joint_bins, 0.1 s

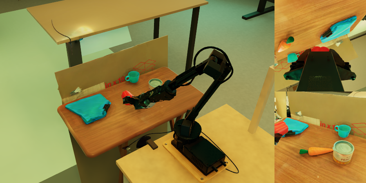R joints 33 -22 66 -110 19 -30, 234 96 100, 78 15 -61, 9 93 36, 42. Camera -501 563 818, 65 -45 -61, -56 -83 0

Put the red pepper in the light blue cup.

119 138 119 154 129 131 142
